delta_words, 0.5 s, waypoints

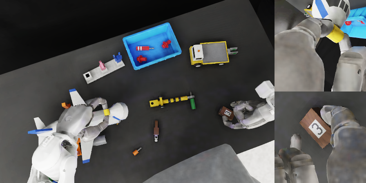R 335 945 126, -58 70 42, 59 0 81, 45, tips -47 -72 198, -42 -125 197, -19 -80 96, 0 -82 92, 20 -87 81. L -96 815 100, 61 77 19, -29 0 96, 15, tips -39 89 192, -39 113 195, -17 78 100, 1 80 93, 21 83 84. Camera 998, 0 98 20, 100 0 0

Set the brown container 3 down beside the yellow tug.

R right 7 down 30 near 5 tipaway 0 open 2i500501500l500500500 L right 0 tipaway 0 close 6t500500500i500500500m500500500
